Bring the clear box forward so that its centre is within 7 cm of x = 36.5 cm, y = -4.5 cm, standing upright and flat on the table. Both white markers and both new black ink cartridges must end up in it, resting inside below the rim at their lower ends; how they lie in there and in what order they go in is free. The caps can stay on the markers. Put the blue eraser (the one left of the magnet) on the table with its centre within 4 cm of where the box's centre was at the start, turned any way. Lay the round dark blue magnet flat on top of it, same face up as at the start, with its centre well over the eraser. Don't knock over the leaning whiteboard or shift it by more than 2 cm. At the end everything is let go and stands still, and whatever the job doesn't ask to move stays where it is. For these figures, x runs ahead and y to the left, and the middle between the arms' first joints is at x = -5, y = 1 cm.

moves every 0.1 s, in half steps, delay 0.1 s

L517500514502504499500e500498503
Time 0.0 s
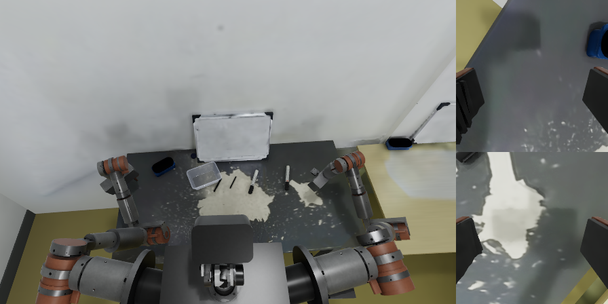C556 R607788398500596527574481565072e644762329 L380786394499596527574483565071e413767327

R496504495 L563500547502514496500e497494513
R496504495 L624506576499524490500e497490521
R497504497 L673512582497530487500e498486528
L700520562493534488500e499484533
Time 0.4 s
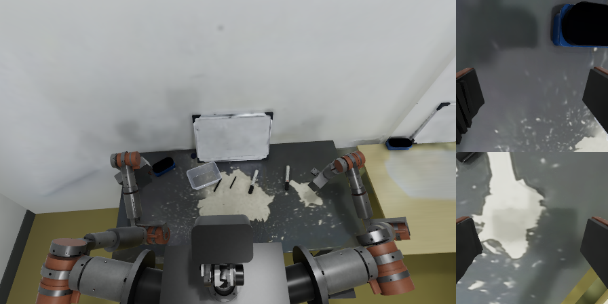C556 R607788398500596527574481565072e645762329 L401788405508596526580478555071e413765329

L702532529487532490500e500482531
L673538498482524494500e502482530
L628536482483518499500e501486523
L570522483491510502500e500492513
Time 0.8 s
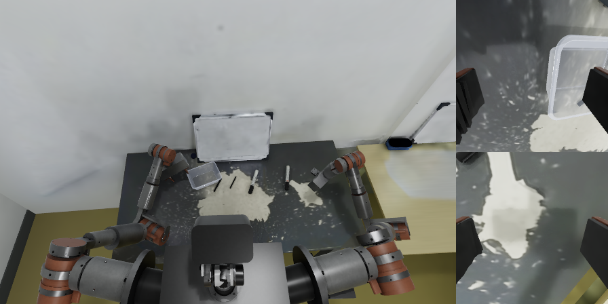C556 R607788398500596527574481565072e645762329 L442795410520597512588476541071e413762335

L522508492e498498504
hold
L496500501
L496500501
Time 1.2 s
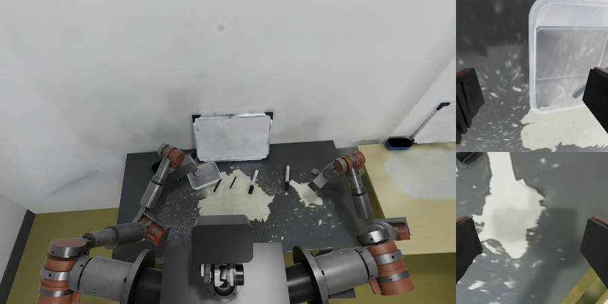C556 R607788398500596527574481565072e645762329 L449797408520598509589478539071e413761337

L494500502
L497500503
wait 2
L506518500e500502497
L520556502e500510487
L520564499497502500500e501510486
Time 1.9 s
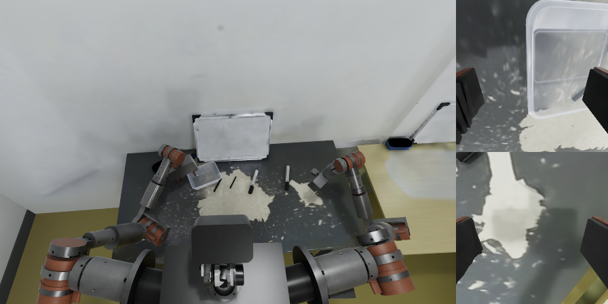C556 R607788398500596527574481565072e645762329 L450800409521597510589477539071e413761336

L507534496e500504494
L502506499
hold
hold
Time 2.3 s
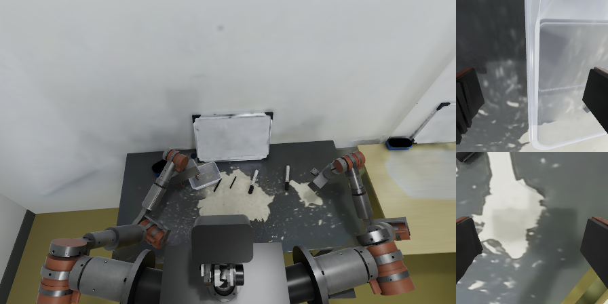C556 R607788398500596527574481565072e645762329 L451807408520598508590479539071e412763335

hold
L498502501500500500460
L498502501500500500460
L500500500500500500460e480502507
L502500499500500500464e480502507
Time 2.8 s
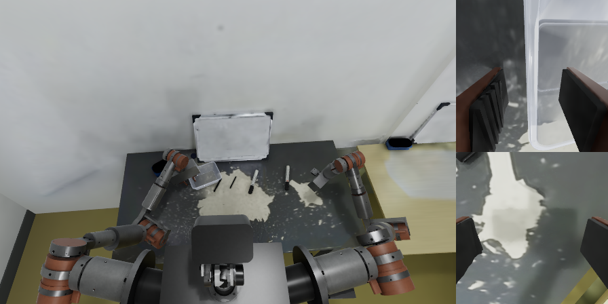C556 R607788398500596527574481565072e645762329 L451807408520598508590478539027e412763335

L496502501501500502481
hold
hold
hold
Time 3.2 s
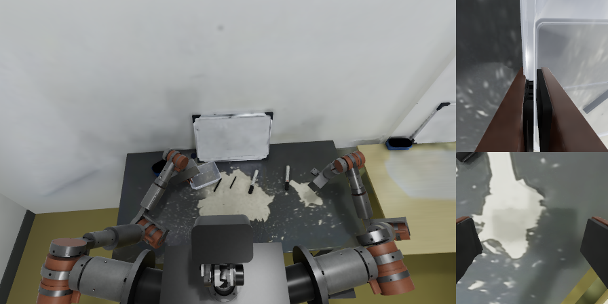C556 R607788398500596527574481565072e645762329 L451807408520598508590479538003e411763336

L500482500e502496506
L501446502e513486515
L501442502e514482517
L503472503e505492509
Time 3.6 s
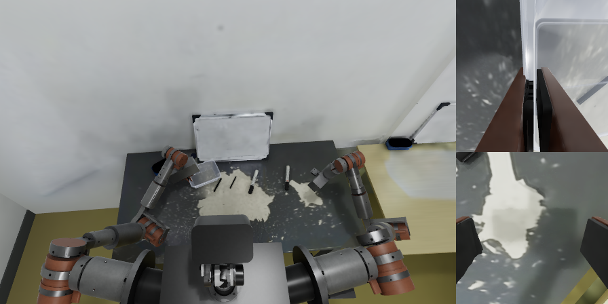C556 R607788398500596527574481565072e645762329 L451800408520598508590479538003e411761337

L501494502
hold
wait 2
L528498490500516500498e502496506
L587492464502552499498e512488514
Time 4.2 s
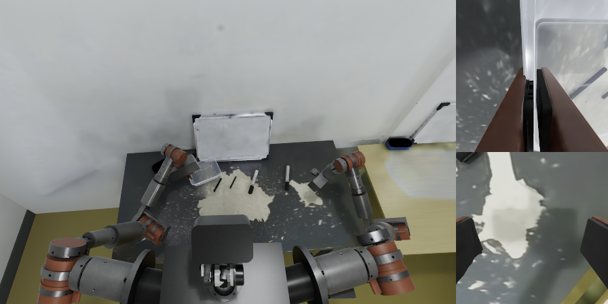C556 R607788398500596527574481565072e645762329 L452798408520598508591478536003e413760338

L620492438502574499498e518482516
L591494447501556502498e517484514
L536498478501522502498e506494508
L505500496
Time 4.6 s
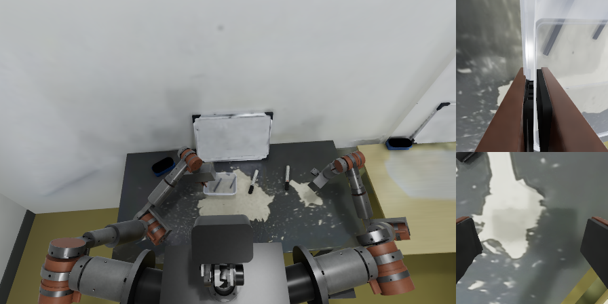C556 R607788398500596527574481565072e645762329 L471796398522597500597478497003e415757341

hold
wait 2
L521510485500516500498e501498502
L566536445498550501498e507496502
L587556411498572501498e513496503
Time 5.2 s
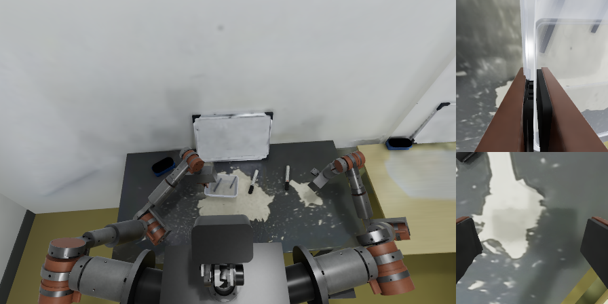C556 R607788398500596527574481565072e645762329 L475798395522598498596478485003e416757341

L564546423498556501498e510498499
L523520465500522503498e506498500
L504504492
hold
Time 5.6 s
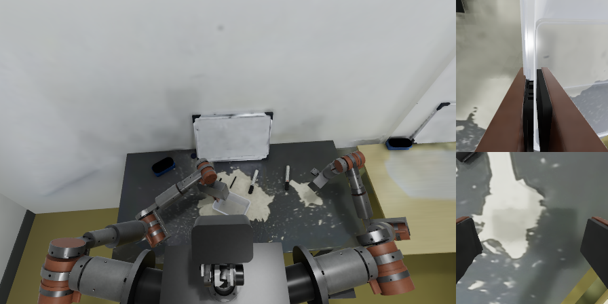C556 R607788398500596527574481565072e645762329 L486806383519598490587478456003e417757341

hold
hold
L500502500500500500526
L500502500500500500526
L500502500500500500511e486494514
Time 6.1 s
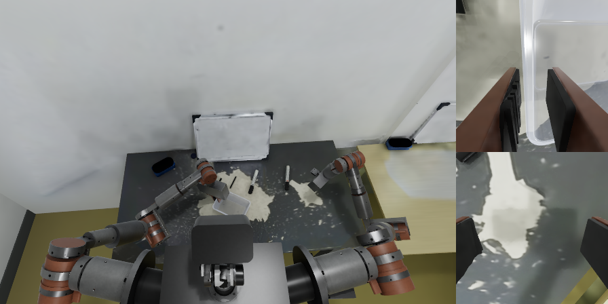C556 R607788398500596527574481565072e645762329 L487806383520598490587478456023e417757341

Le486494514
hold
hold
hold
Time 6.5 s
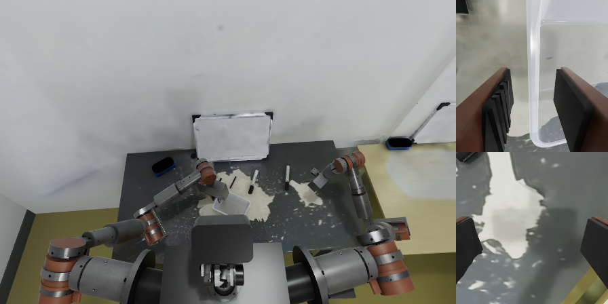C556 R607788398500596527574481565072e645762329 L486806383519598490587478456028e416755344

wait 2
L500476518504498502500e505486512
L500428552515496506500e515462534
L499418558519496507500e517456536
L500458528510498502500e510476518
L502492506
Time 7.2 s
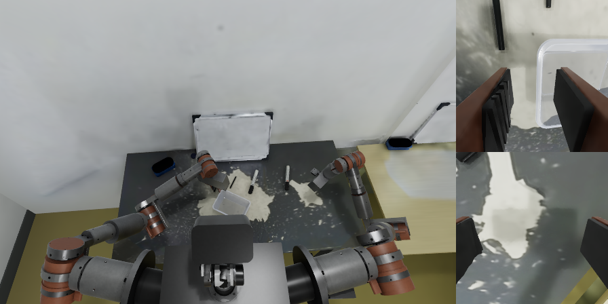C556 R607788398500596527574481565072e645762329 L486794392516599500589485456028e418750348

hold
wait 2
L501512523505500503500e501494504
L501536572521496509500e502486512
L494550604532496510500e500484516
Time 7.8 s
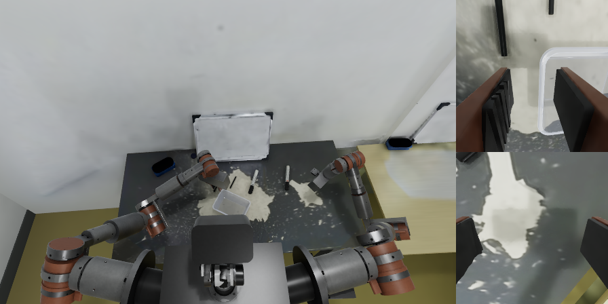C556 R607788398500596527574481565072e645762329 L487797396515599504590488457028e418749349

L488538586526498509500e497488513
L491516533509500505500e500492506
L498502504
hold
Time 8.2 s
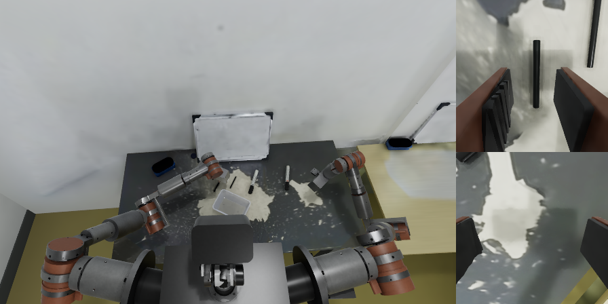C556 R607788398500596527574481565072e645762329 L485803410510598519590499457028e418747351

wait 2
L504528502e503504495
L510582502e510512487
L507592499e510514484
L500546497e506508492
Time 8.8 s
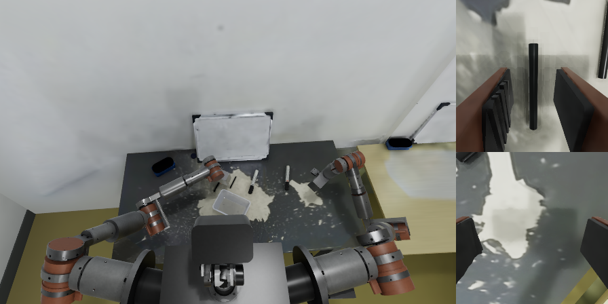C556 R607788398500596527574481565072e645762329 L486813411510598519590499457028e419748350

L500510497
hold
hold
hold
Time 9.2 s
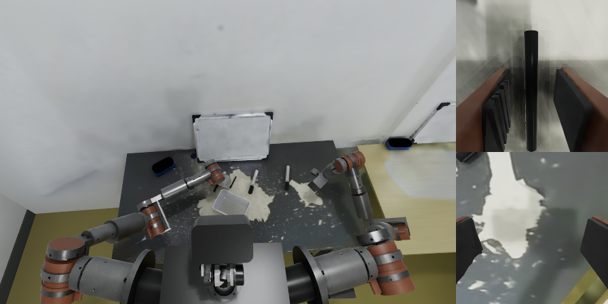C556 R607788398500596527574481565072e645762329 L487817410510598518590499457028e419749349

L500498500500500500472
L500498500500500500472
L500498500500500500492
L500500500500500500492e492494509
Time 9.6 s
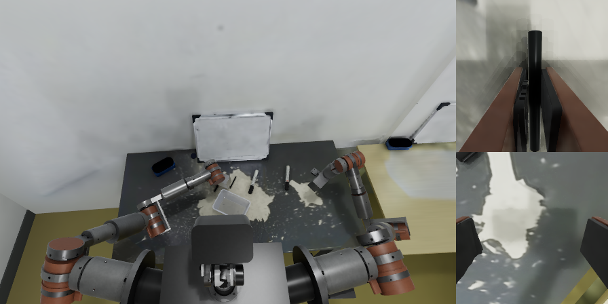C556 R607788398500596527574481565072e645762329 L487817410510598518590499457009e419749349

L500500500500500500492e492494509
hold
hold
hold
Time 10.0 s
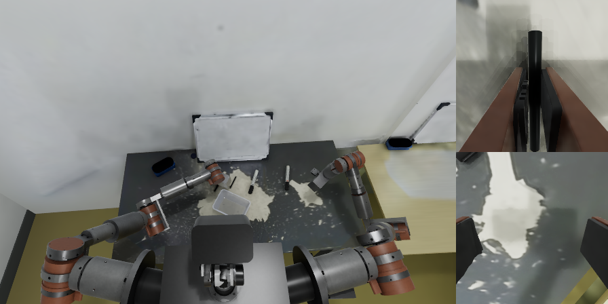C556 R607788398500596527574481565072e645762329 L487816410510598518590499457009e419747350

hold
L513470494500512500492e504490507
L542406475498538501492e512468521
L559362461498556501492e520452530
L547386469500546497492e516460523
L518450487502518499492e505484509
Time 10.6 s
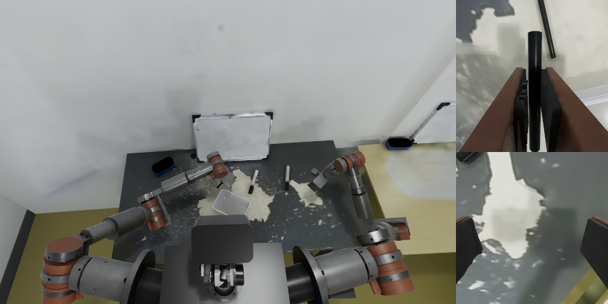C556 R607788398500596527574481565072e645762329 L495796405514598514574499433009e421742354

L503492497
hold
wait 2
L511508470500516500492e498512491
L536526397501550502492e495540473
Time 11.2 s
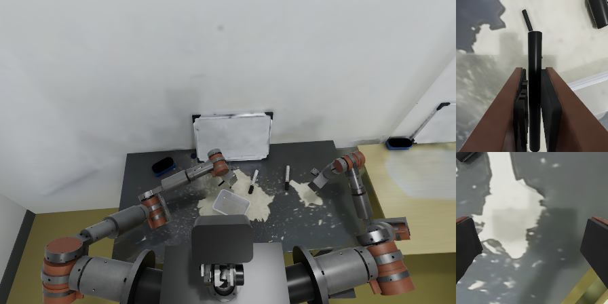C556 R607788398500596527574481565072e645762329 L497792403515598514569499427009e422741354

L548538340500572500492e494558458
L535530361499558498492e495548463
L515512437499524498492e497522481
L501504489
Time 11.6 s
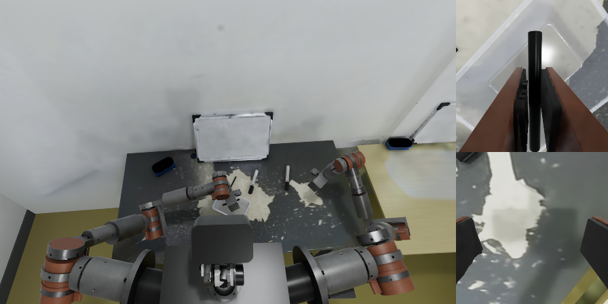C556 R607788398500596527574481565072e645762329 L505799376520598506534499406009e421749348

hold
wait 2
L504532502e499508493
L507594502e495526478
L503606497500502500492e494530474
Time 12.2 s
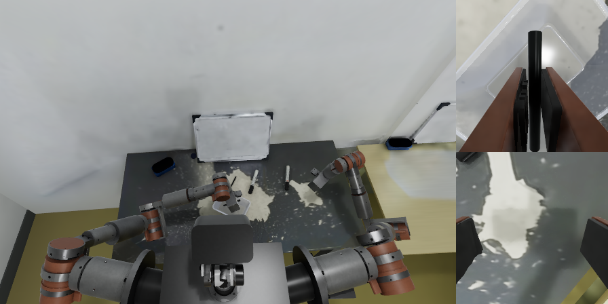C556 R607788398500596527574481565072e645762329 L506804377521598507534499406009e421751346

L498554494e494516487
L497512497
hold
hold
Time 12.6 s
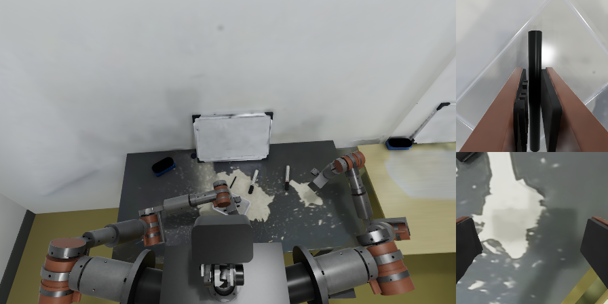C556 R607788398500596527574481565072e645762329 L505815376520598506533499406009e420754343

hold
R500500500500500500460 L500500500500500500527
R498498501500500500460 L500502500500500500527
R500498500500500500477 L500502500500500500513
R500500500500500500492 Le505506491
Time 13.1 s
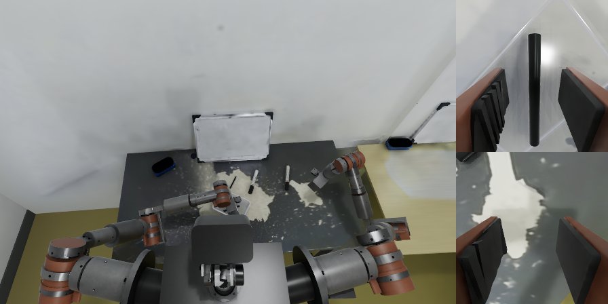C556 R607788398501596527574481565033e645762329 L506815376520598506533499406035e420754343

Le505506491
hold
hold
hold
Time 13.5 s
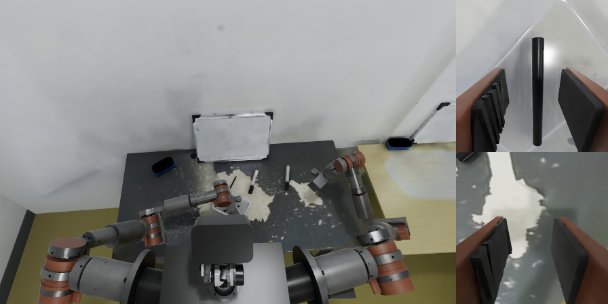C556 R607788398501596527574481565029e645762329 L506814377520598507533500406035e420754343

hold
L486462512498498501500e497490513
L459392529498496504500e487468540
L456380529498496504500e485462544
L480440517e492480522
L498488504
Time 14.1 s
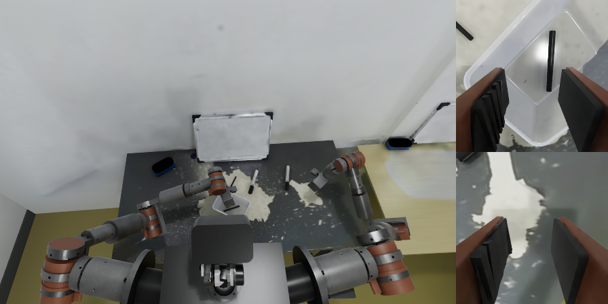C556 R607788398501596527574481565029e645762329 L499797381518598506535499406035e418749349

hold
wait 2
L467502523498498501500e478500508
L380498572495492507500e425496529
L291480618493484511500e373486544
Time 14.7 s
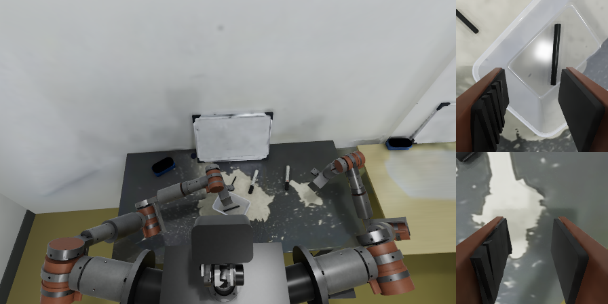C556 R607788398501596527574481565029e645762329 L492797384516599504536498407035e413748351

L248454632496482511500e349472543
L264440611499484508500e358464533
L343450569501488504500e406472519
L440478524e465488505
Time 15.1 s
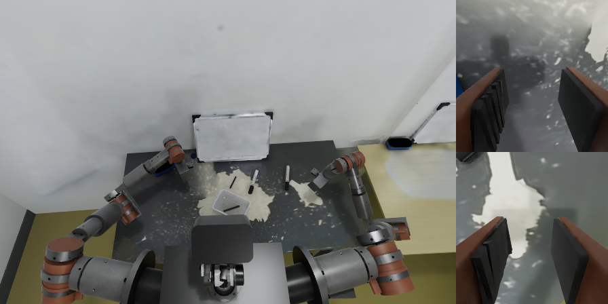C556 R607788398501596527574481565029e645762329 L444787408509600503547498412035e386744358

L488496505
hold
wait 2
R498502504501504502500e496502501
R490508513500512506500e483506504
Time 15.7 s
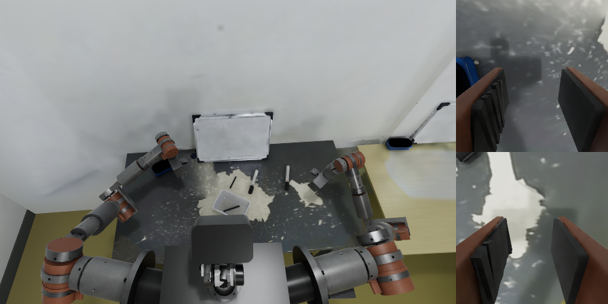C556 R607788398501596527574481565029e644763329 L440785411509600504548499412035e383743359

R477516525498522510500e463512512
R463522536496532514500e446514519
R448528544494540518500e428516523
R430534548494544518500e412516526
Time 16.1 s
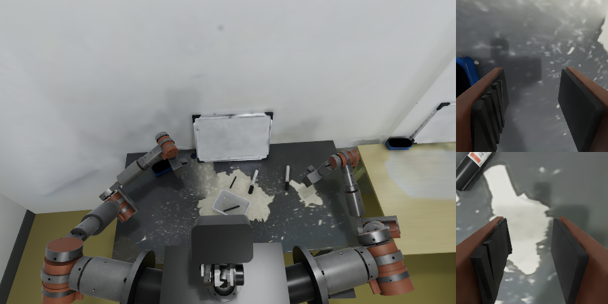C556 R601792404498597525587489548029e635765332 L440785411509600504548499412035e383743359

R415538548491548518500e399510529
R399538545489550517500e389504533
R383536541489548515500e379496533
R368532532488544510500e375486532
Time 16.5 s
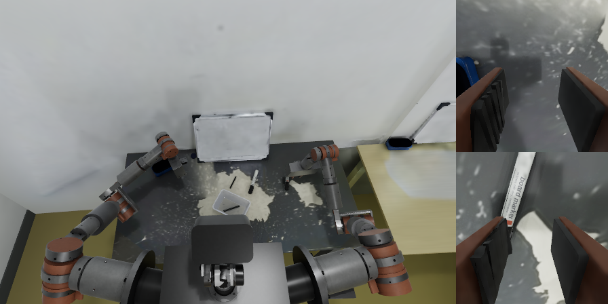C556 R583801414495598520599503511029e613767338 L440785411509600504548499412035e383743359

R356524521488540507500e370474528
R350514514490538503500e370466523
R346504503493532501500e375456519
R347492495496526498500e380450512
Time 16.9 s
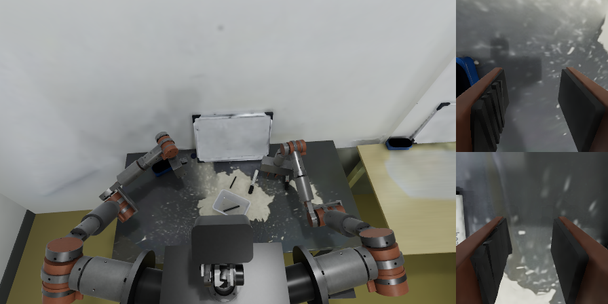C556 R553807418497599513597506478029e586761343 L440785411509600504548499412035e383743359

R355482489499522493500e387444506
R367476484504516492500e396444501
R381472480505512493500e412448495
R401470481508510494500e427452494
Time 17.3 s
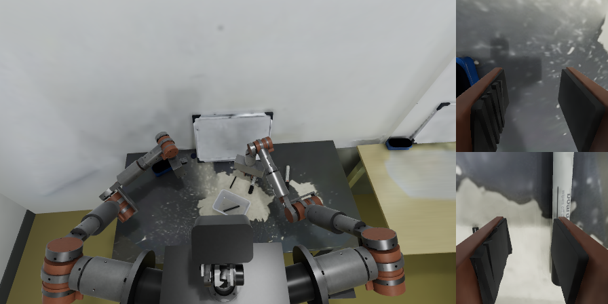C556 R524804416504599513592501462029e563751344 L440785411509600504548499412035e383743359

R419470484508508494500e441458492
R444476487506504495500e459468495
R467484491e478484495
R487494497e490494498
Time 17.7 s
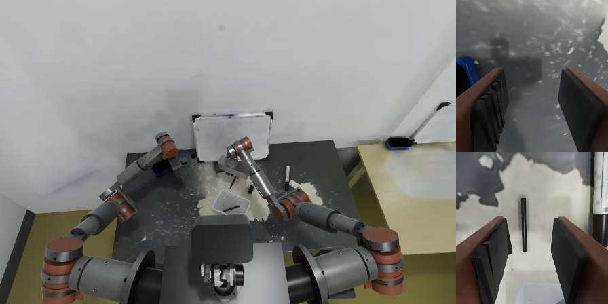C556 R508799412509598517591499457029e552743343 L440785411509600504548499412035e383743359

hold
hold
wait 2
R497522503e500500500
R492568506e500502497
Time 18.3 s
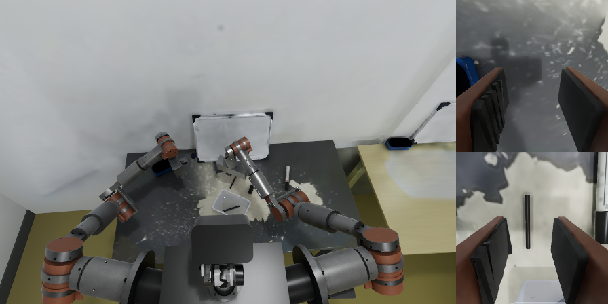C556 R507800413509598518591499458029e551742343 L440785411509600504548499412035e383743359

R493600504e502506496
R495582497e503504497
R499536493e503506497
R502506499
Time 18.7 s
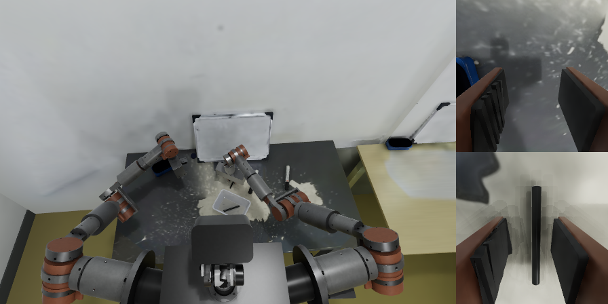C556 R506815413509598518591499458029e551742343 L440785411509600504548499412035e383743359

hold
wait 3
R502502499
R503504497
R504504499e522510510
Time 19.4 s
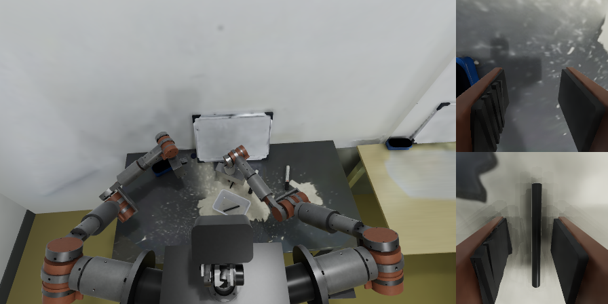C556 R506815413509598519591500458029e551742343 L440785411509600504548499412035e383743359

Re526506515
R504502502
R503500500
hold
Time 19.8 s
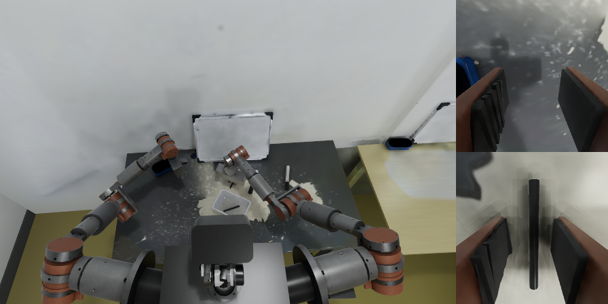C556 R506816413509598518591500458029e554743344 L440785411509600504548499412035e383743359

hold
hold
hold
R500500500501500502471
R500502500501500502471
